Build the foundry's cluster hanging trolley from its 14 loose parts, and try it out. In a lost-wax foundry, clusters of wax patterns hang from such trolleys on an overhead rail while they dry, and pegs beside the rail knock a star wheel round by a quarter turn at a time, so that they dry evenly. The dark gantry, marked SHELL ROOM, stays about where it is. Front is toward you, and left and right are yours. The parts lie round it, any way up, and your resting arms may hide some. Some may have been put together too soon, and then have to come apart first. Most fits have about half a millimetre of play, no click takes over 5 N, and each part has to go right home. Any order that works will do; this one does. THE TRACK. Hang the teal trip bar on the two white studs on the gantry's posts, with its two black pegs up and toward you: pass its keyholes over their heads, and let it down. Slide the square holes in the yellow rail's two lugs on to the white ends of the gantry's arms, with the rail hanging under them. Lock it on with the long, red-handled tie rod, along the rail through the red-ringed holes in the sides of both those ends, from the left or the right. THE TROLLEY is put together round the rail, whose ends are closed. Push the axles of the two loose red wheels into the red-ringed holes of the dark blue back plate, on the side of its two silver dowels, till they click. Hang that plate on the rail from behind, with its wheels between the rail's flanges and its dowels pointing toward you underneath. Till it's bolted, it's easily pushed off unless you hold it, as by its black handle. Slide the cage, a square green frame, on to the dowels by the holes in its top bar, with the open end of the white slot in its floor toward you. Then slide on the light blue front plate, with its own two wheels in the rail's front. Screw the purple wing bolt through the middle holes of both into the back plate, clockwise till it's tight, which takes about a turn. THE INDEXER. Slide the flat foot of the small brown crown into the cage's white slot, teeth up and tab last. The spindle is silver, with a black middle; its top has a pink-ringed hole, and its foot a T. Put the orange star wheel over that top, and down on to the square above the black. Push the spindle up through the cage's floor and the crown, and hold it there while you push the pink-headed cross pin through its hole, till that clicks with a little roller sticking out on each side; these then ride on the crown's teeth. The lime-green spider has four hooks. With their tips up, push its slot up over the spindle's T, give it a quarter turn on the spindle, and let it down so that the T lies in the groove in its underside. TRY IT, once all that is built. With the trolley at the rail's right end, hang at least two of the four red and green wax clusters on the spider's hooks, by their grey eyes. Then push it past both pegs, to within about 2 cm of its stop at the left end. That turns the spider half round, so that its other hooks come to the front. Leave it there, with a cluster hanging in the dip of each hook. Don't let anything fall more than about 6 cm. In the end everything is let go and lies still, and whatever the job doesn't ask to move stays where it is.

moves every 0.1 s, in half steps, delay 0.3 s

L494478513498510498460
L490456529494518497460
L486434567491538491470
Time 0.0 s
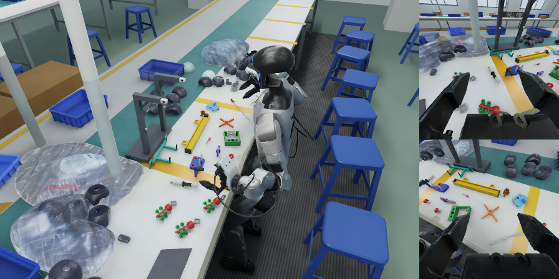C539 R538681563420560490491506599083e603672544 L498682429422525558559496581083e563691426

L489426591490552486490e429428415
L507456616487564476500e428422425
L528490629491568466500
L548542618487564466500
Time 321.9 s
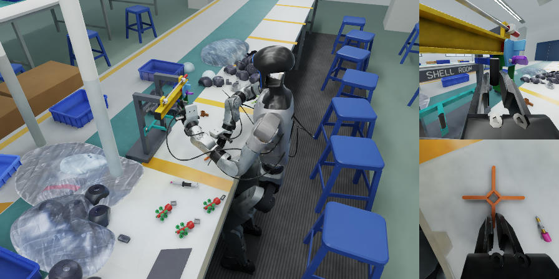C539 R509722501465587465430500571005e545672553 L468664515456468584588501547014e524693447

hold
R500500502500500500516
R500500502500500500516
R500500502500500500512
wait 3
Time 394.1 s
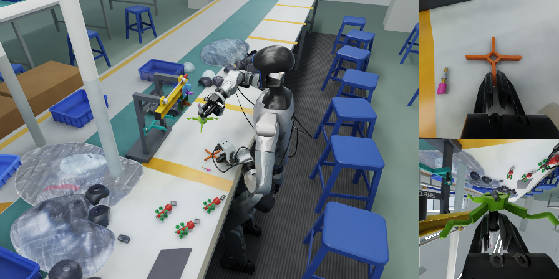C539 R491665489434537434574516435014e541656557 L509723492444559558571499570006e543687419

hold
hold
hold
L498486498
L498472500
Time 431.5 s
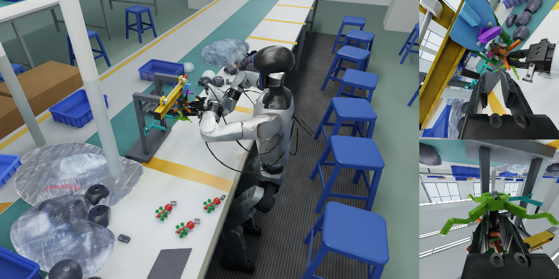C539 R468687531400504500500502400014e539658555 L479669518425537555562569537018e500654454

R500498500502512502490
Re486492488
R499498496e488490488
hold
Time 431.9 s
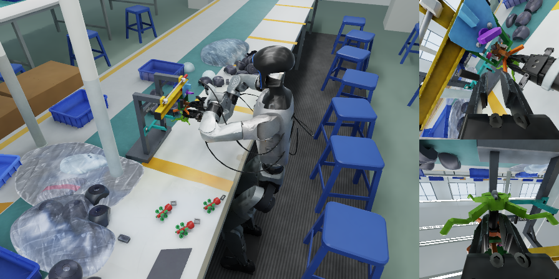C539 R469688532403505523477502403014e533659549 L479669518425537555562569537018e500654454

R502504502
hold
hold
hold
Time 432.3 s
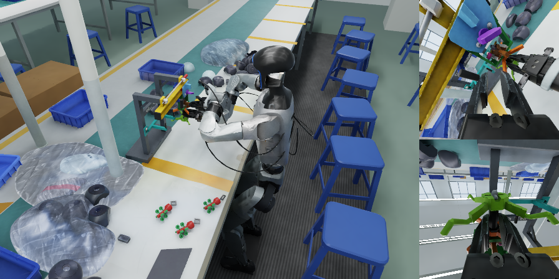C539 R468688531403503522478502402014e532658549 L479669518425537555562569537018e500654454

R500502498
hold
R500502498500500500514
R500502500500500500513
R500502500500500500511
hold
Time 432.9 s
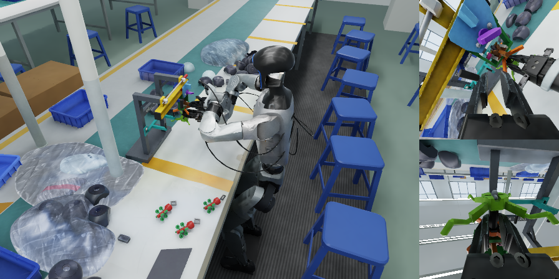C539 R468688531403504522478502402014e532658548 L479669518425537555562569537018e500654454

hold
hold
hold
hold
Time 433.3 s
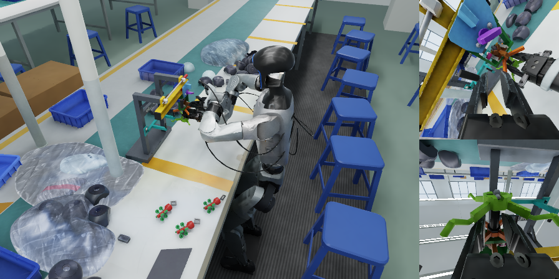C539 R468688531403503522478502403025e532658548 L479669518425537555562569537018e500654453

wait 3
R517500496 L501508476492504497500
R534498491500498498500 L503518450485510494500
R548494487497492492500 L504530414473518488500
R553492483496486485500 L511536396466524485500
R557492484493480477500 L509534380462526486500e543468373
R561498481490476470500 L510534378459528488500e568456364
R561498487475480474500 L510536374459530488529
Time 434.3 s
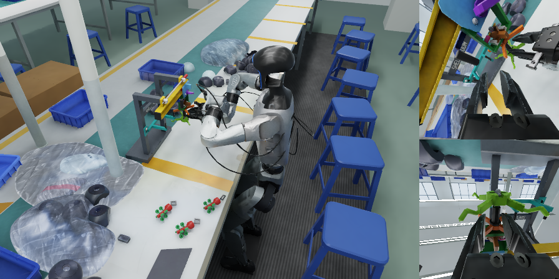C539 R474688531403507522478502402025e533656550 L479674506431548554568568526018e501652442

R556504492463486476500 L515544381458534484529
R546502503449496489500 L513546381458536484518
R539500510440506495500 L513548381456538484500
R534498513431512500500 L510550374456536484500
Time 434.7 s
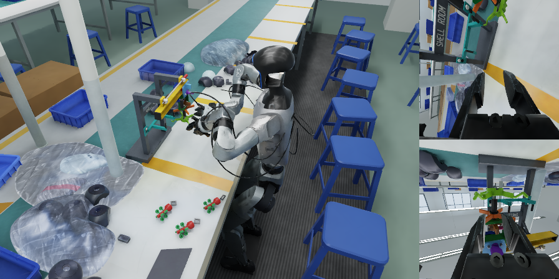C539 R483686530403521510489496401025e539649557 L480680482443567548577564501036e514645420

R532490517427514504500 L510548372456536482500
R531486521422516505500 L509550366454532481500
R533486523420516507500 L508550360454530481500
R535494525422522511500 L508556358454528481500
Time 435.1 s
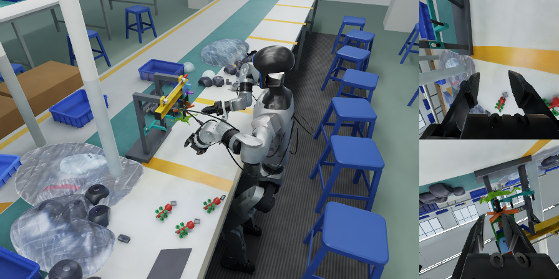C539 R490687533404528505484463408025e546650561 L482687460459583539580553472046e532638409

R534500527423528517500 L511560356454526479500
R532504529428532524528e566566503 L512570358456524480500
R528500530431536528528e579570497 L512576360456524482500
R522492529432536535517 L513574367460520482500
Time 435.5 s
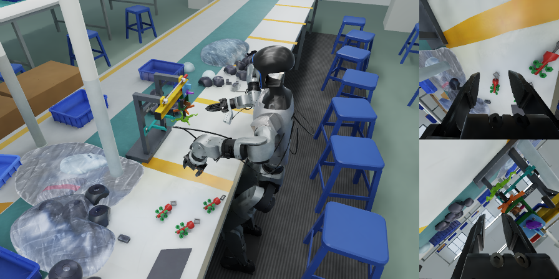C539 R497688537404527503477426437025e555653564 L482695437473594522576535446046e535637409

R516486527434534539500 L512570372462518484500
R518490531434536537500 L513554397469512488500
R520490529434536537500 L514540419475510488500
R532490533436538537500 L513520449485504492500
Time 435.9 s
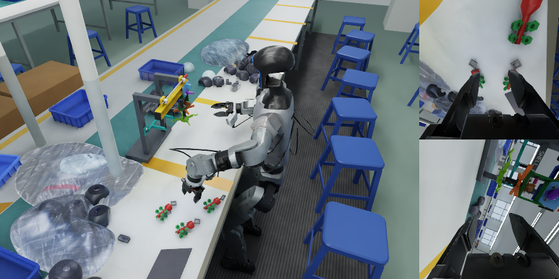C539 R504692542403519516477405479053e568665562 L483708416483599503569514429046e530641409

R543490537440540540500 L512512469491500495500
R555490538444542540500 L513504480495496495500
R561488537447544543500 L512504484497496495500
R565490538448546541500 L512504486497496495500
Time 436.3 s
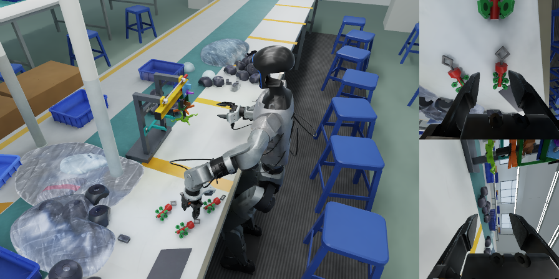C539 R510694548407512534495402521053e583674556 L483713406487599493564503423046e526645410

R568492536448546541500 L510504487
R570496536446546541500 L508502489
R570496536446546541500 L505502493
R572498535446548541500 L505502497
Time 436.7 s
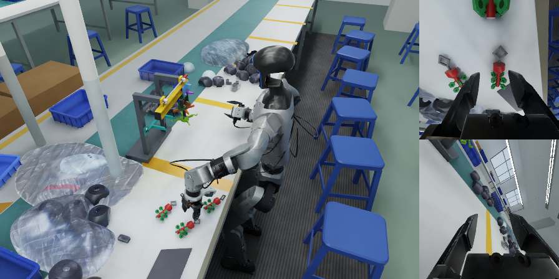C539 R521695555418507557526416548053e596676546 L484714405488599492565502424046e527645410

R574500531446548541500
R584508522453550544500
R593514513459552547500
R600522506463556547500
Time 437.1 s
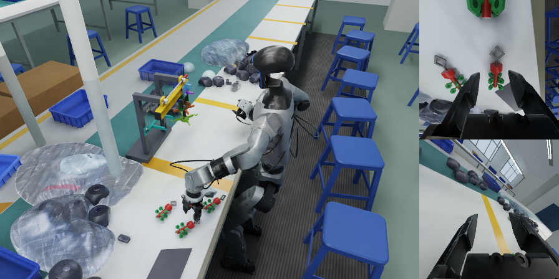C539 R534696562436513576557442558053e605675536 L485714404489599491565501424046e527645410

R605524503465558547500
R600528510469554544500e518480460
R598530520472552540500e514482476
R577528525480538529500
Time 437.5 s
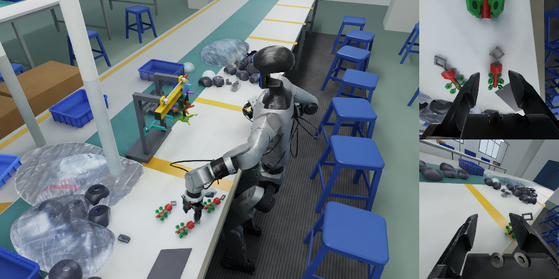C539 R550700564460520589586474544053e611673525 L485714404489599491565500424046e527645410

R563524525485530520500
R536514515492516511500
R521506505495508505500
R508500497
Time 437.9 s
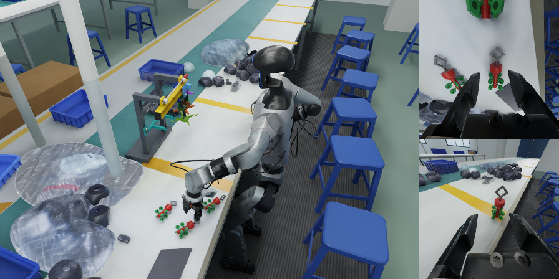C539 R564706568481527594598498521053e613671520 L485714404489599491565500424046e527645410

R507496497
R507496497
R505496495
R503496496
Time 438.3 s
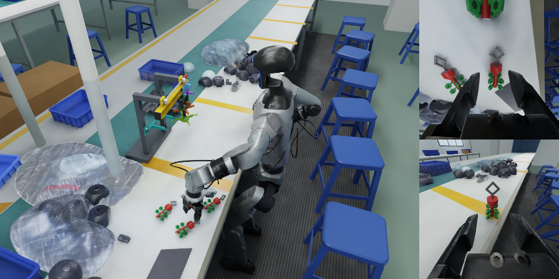C539 R567708570484528595599502516053e613671520 L485714404489599491565500424046e527645410

R501498496
hold
hold
hold
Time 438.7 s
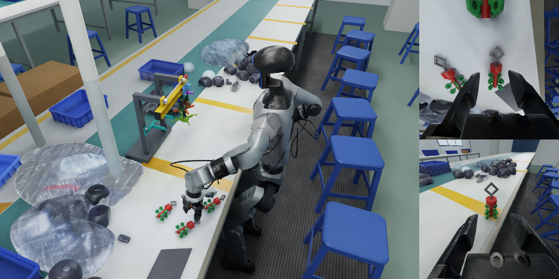C539 R568707570485529595599502515053e613671519 L485714404489599491565500424046e527645410

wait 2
R495500518502498498500 L497512492498500502500
R493502533505498497500 L496524483495498503500
R493506551505498497500 L495536481
R496512558505502495500 L494540487
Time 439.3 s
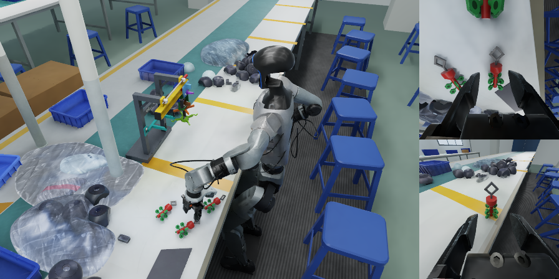C539 R567707570484529594599503516053e613671520 L485714404489599491565500424046e526645410

R495514560 L493536491
R498516558 L495528493
R503514549 L497514495
R504512541 L499506496
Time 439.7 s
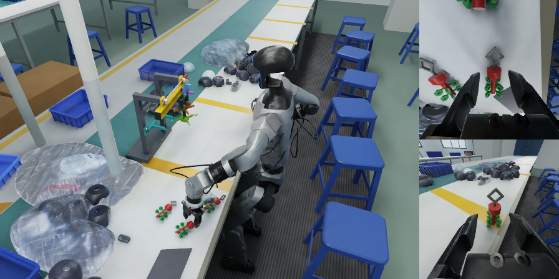C539 R565708577482526595598501518053e611672525 L484720402488599490566500425046e525648410

R504508525 L498502498500500500460
R504502517 L498502500500500500460
R503500508 L500502502500502500467
R503500508 L500502502500502500476
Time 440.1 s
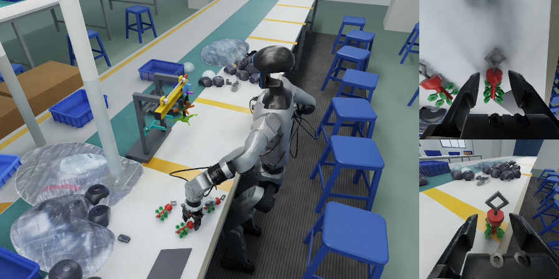C539 R564710584483526595598500518053e609674529 L484723401488599489566500425040e524650411

R501498506 L502502502500502500476
R503500507 L502502502500500500476
R501500506
R501500504
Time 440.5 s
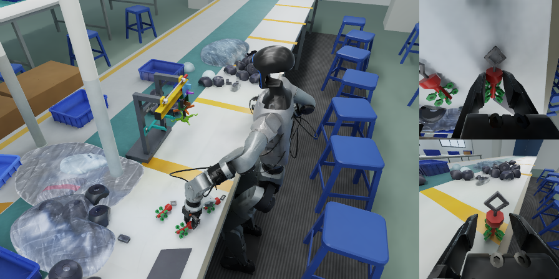C539 R564710585483526595598500517053e609674529 L484723400488599489566500425026e524650411

hold
hold
hold
hold
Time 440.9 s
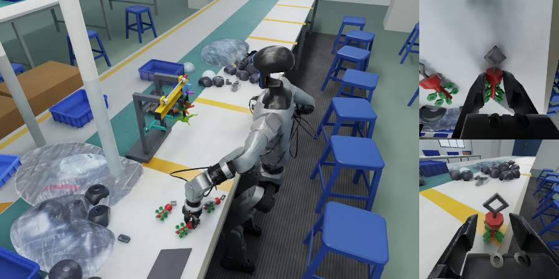C539 R565710586484526595599500517053e609675529 L484723400487598488566500425026e524649411

R500498500
R500496500
R500496500500500500460
R500496500500500502460
R500498500500500502460
R500498500500500500476
R500498500500500500476
R500498500500500500476
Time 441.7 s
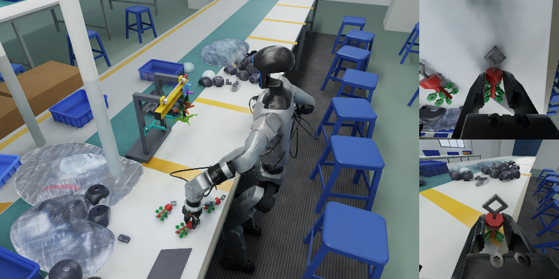C539 R565710586484526595599500517025e609674529 L484723400487598488566500425026e524649411

hold
hold
hold
hold
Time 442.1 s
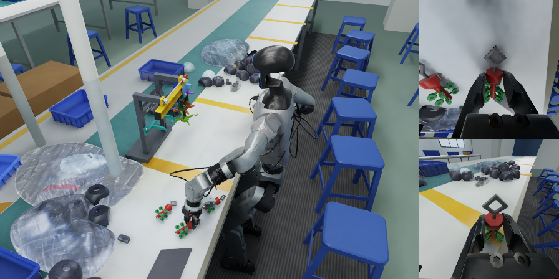C539 R564710586484526595599500517025e609674530 L484723400487598488566500425026e524649411

R500484498 L500486500
R500468498 L500470500
R476454486500484500490 L497448524512494500490
R453448475500470502490 L493434548524486499490
R423458459500448502490 L492438586541478496490
R403472444498434502490 L492448610551472493490
R394482436498426502490 L494450628562468491490
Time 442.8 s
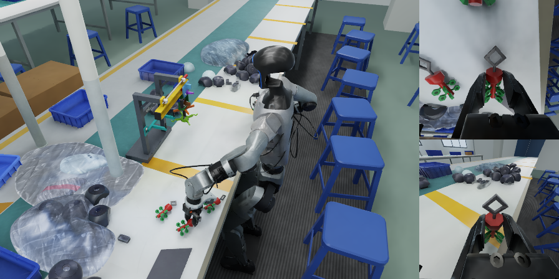C539 R563704585479526594598499522025e611670531 L484718402489599490567500426026e525647410

R393482432498424502490 L490446636566464491490
R395486432498424500490 L489448644568462492490
R397490433498424500490 L489450646570462490490
R399502433496428499490 L491464648570462490490
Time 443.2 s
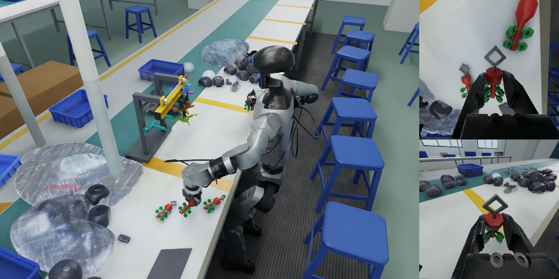C539 R545698575441526577579499561025e611663538 L486710422497598521580515442026e526645410

R402512435494428499490 L489476648570460488490
R404520436496428497490 L491486648570460488490
R408524438497428495490 L491490646571462486490
R408524438497428495490 L492488642568462488490
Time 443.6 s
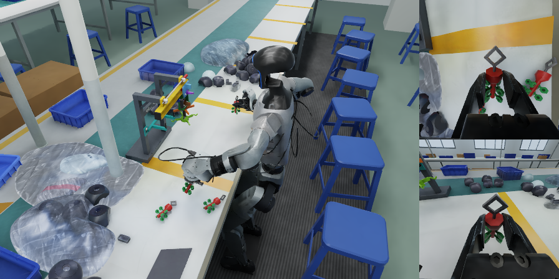C539 R528696565415526546548499588025e607661546 L485705444495585552590526466026e526645410

R410526438497428495490 L490486642568462488490e482570512
R412526439497430493490 L488486638568460488490e485584518
R414528441497430493490e401532528 L479474643570460492490
R415526445497440493490 L473464642569460496490
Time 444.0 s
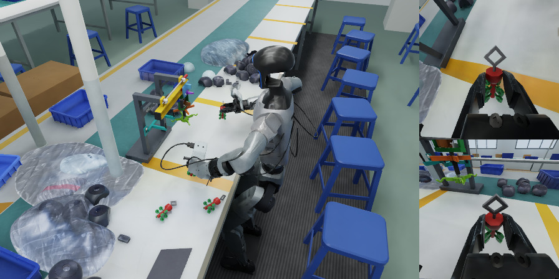C539 R510698553403526504504500600025e595664555 L486706469488559580597524497026e523653412

R418526452497452493490 L482474637568462492490
R436520465497474493490 L476478622555468494490
R451514479501490494490 L470480609543474498490
R473506492 L467482576524484503490e498554568
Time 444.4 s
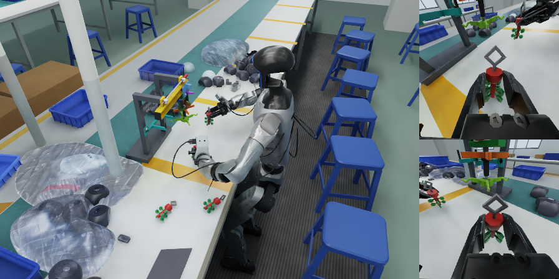C539 R492701540412526461460502592025e578671559 L486706498470521593595506530026e520672420

R482498499 L466480554511492506490e497530552
R489492505 L472480524503496507490
R490488503 L486484514
R490486503 L493480507503500507490
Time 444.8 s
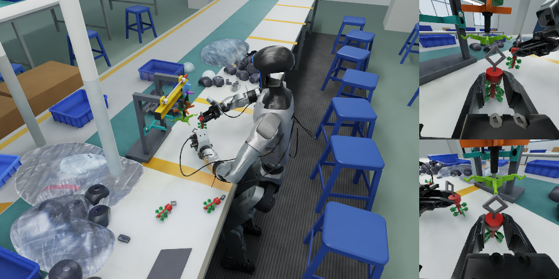C539 R487704537415530457456504590025e570674558 L481705513458506591591496542026e520684431

R490486503 L497478510505502505490
R492488501 L497478508505502505490
R494492501 L497478508505502505490
R496494501 L497482506503502505490
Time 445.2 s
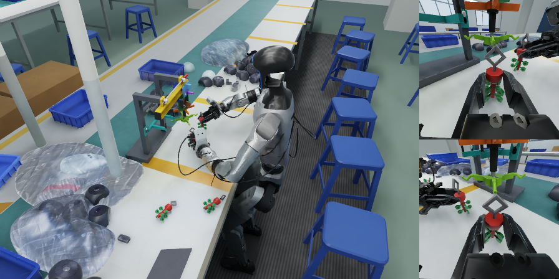C539 R487704537415529457456504590025e570674558 L480706514458507590590497543026e520685433

R498496502 L499486506
L501492504
hold
hold
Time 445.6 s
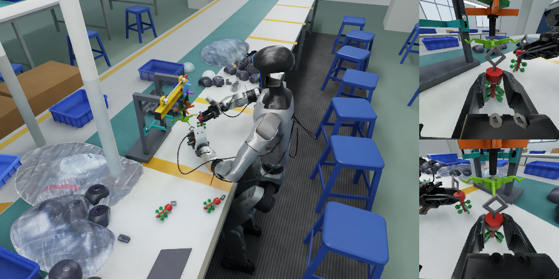C539 R486703537414529457456503590025e570674559 L480704514458505591591498542026e519685434

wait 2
R495496495501500504490 L495494505504498501490
R491496493503502507490 L491488509508496503490
R485496492 L488490512506496503490
R485500492 L486494512
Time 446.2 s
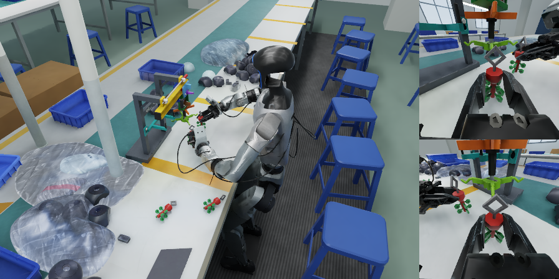C539 R486703538414528457456503590025e569674558 L480703515459504591591498542026e519685434

R485504490 L488500514
R487512490 L490506515
R489514490 L490512511
R489518492 L490512511
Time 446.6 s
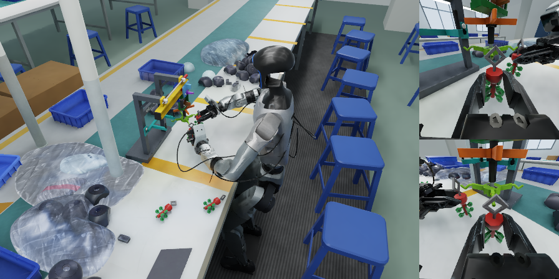C539 R483701536413525459457500590025e568675558 L479701518458500591591498542026e519686437

R493518493 L493512507
R495516493 L493508507
R499512496 L496506501
R499506496
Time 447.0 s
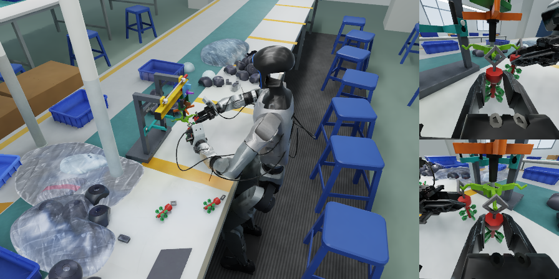C539 R480703535412525459457500591025e566676557 L477703520457501590590498543026e518687439

R501504496
R501502494
R503502494
R503502494
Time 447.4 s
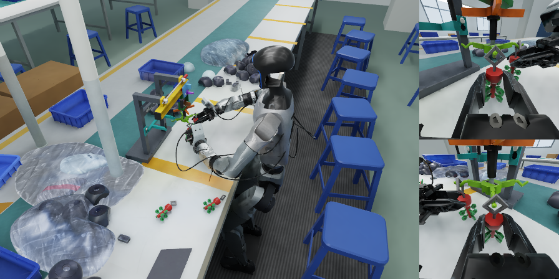C539 R480704535412526460458500591025e565677556 L476704521457501590590498543026e518687441

R501502494
hold
hold
hold
hold
